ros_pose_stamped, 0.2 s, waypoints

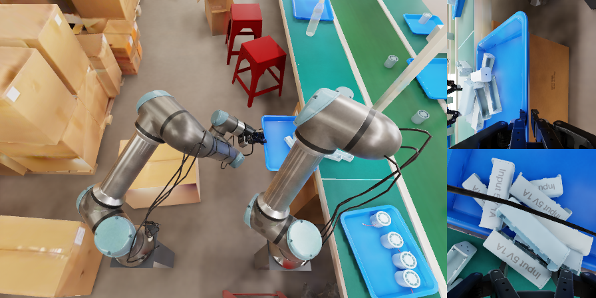R 540 -521 14, 0 0 -100, 95 32 0, 64. L 519 -249 -10, 0 -77 -64, -1 64 -77, 12. Camera -130 -31 1015, 50 -1 -86, 1 -100 2
right_pose: {position: {x: 0.5404, y: -0.5213, z: 0.0139}, orientation: {x: -0.582, y: -0.814, z: 0.001, w: 0.001}}
right_gripper: {position: 0.0642}
left_pose: {position: {x: 0.5186, y: -0.2489, z: -0.0097}, orientation: {x: 0.005, y: -0.904, z: 0.427, w: 0.000}}
left_gripper: {position: 0.0125}

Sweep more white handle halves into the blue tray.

right_pose: {position: {x: 0.5377, y: -0.4431, z: 0.0170}, orientation: {x: -0.621, y: -0.784, z: 0.001, w: 0.001}}
right_gripper: {position: 0.0638}
left_pose: {position: {x: 0.5186, y: -0.2490, z: -0.0096}, orientation: {x: 0.005, y: -0.904, z: 0.427, w: 0.000}}
left_gripper: {position: 0.0000}
